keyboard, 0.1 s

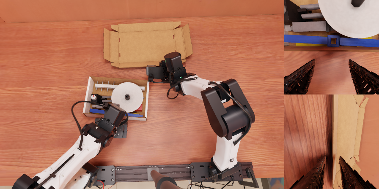R 84 857 437, -29 69 66, -5 -70 71, 29. L -130 846 153, 2 95 32, 100 0 -8, 80. Camera 885, -1 95 33, 100 1 0

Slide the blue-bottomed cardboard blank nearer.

R> a1 w4
